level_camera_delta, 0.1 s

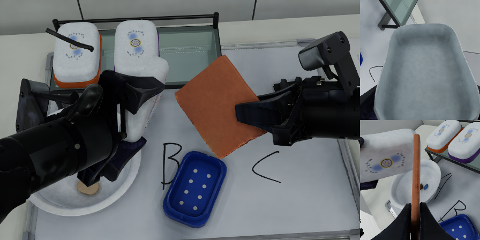R 81 448 288, -82 46 33, 54 46 70, 6. L -52 433 274, 60 48 64, 30 -87 38, 77. Camera 729, -1 85 52, 100 1 0

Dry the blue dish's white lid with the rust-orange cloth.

R497491504502501502494 L500500500500500500489
